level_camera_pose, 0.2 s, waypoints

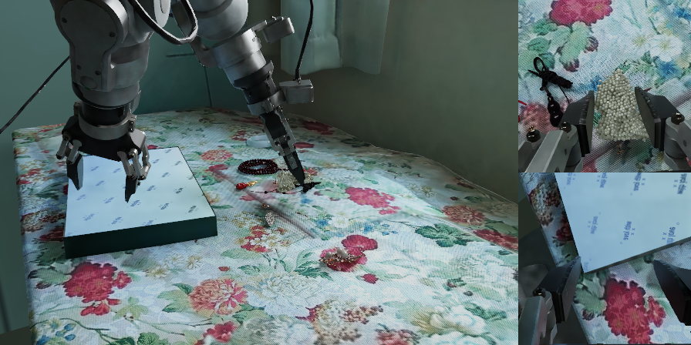R -206 269 615, -23 88 42, 96 27 -2, 64. L 64 310 779, 41 91 3, 8 -1 -100, 34. Camera 367, 0 37 93, 100 0 0
R449567404477588542596527498064 L516577445541591503508499400034

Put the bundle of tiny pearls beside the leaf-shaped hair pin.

R449567404477587542596527498065 L520578442542591502505500400027
